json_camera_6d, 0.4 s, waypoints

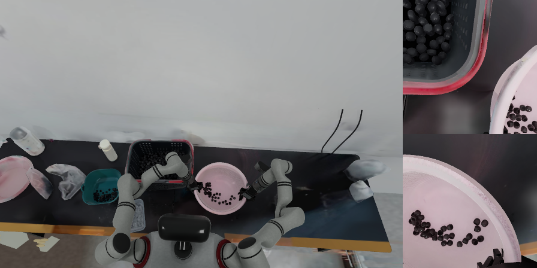R 213 348 1269, -46 62 64, 82 57 3, 6. L -18 306 1287, 31 58 75, 95 -27 -18, 6. Camera 1434, 2 -54 -84
{"right": {"position": [0.213, 0.348, 1.269], "rotation": [0.350, -0.538, 0.767, 0.819, 0.573, 0.029], "gripper": 0.006}, "left": {"position": [-0.018, 0.306, 1.287], "rotation": [-0.092, -0.768, 0.634, 0.946, -0.266, -0.185], "gripper": 0.006}}

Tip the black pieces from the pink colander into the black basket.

{"right": {"position": [0.209, 0.329, 1.254], "rotation": [0.328, -0.555, 0.765, 0.829, 0.557, 0.048], "gripper": 0.000}, "left": {"position": [-0.023, 0.291, 1.271], "rotation": [-0.110, -0.767, 0.632, 0.944, -0.280, -0.176], "gripper": 0.000}}
